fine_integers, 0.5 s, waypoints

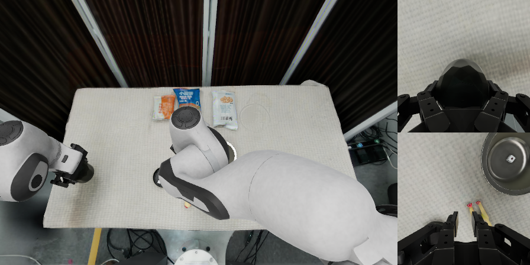R 440 81 94, -2 1 -100, -37 -93 0, 22. L 361 462 102, 0 -1 -100, -99 17 0, 68. Camera 205 28 878, 41 3 -91, 10 -99 1
44048,8060,9413,-30824,5954,259,2174,36076,46213,10229,20261,-23948,66,6810

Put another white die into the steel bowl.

40142,16587,8544,-31430,-451,70,2174,36073,46219,10223,20259,-23969,40,2815
